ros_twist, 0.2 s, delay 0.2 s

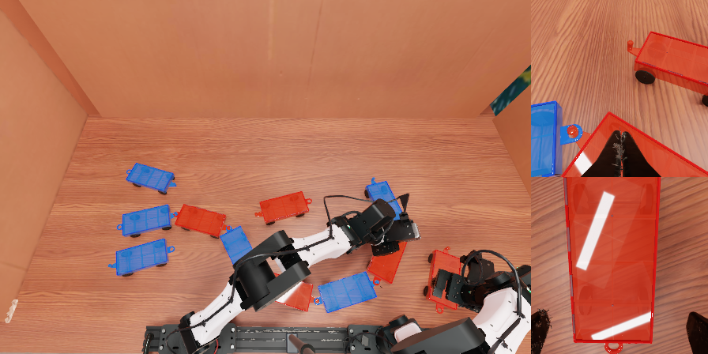R 118 -427 80, 23 -9 -97, -38 -93 0, 97. L 252 -311 90, 2 -85 -53, -100 -2 0, 0. Camera 17 54 890, 48 2 -88, 1 -100 -2

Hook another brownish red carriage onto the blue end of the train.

right_twist: {linear: {x: 0.005, y: 0.004, z: -0.064}, angular: {x: 0.00, y: 0.00, z: 0.00}}
right_gripper: {position: 0.098}
left_twist: {linear: {x: 0.004, y: 0.001, z: -0.018}, angular: {x: 0.00, y: 0.00, z: 0.00}}
left_gripper: {position: 0.000}
